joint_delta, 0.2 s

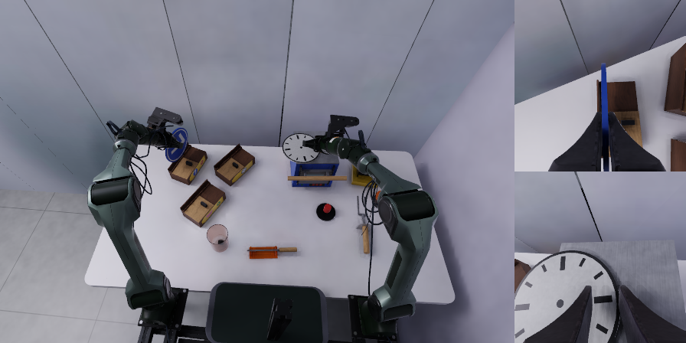R joints 14 113 -82 16 18 -5, 524 -160 188, 67 26 -70, 16 -97 -20, 26. L joints 18 114 -91 -32 42 56, 519 362 181, 58 -22 -79, -36 -93 -1, 5. Camera -146 17 981, 56 3 -83, 5 -100 0

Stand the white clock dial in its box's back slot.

R500500500500501500499 L504505495501501498495
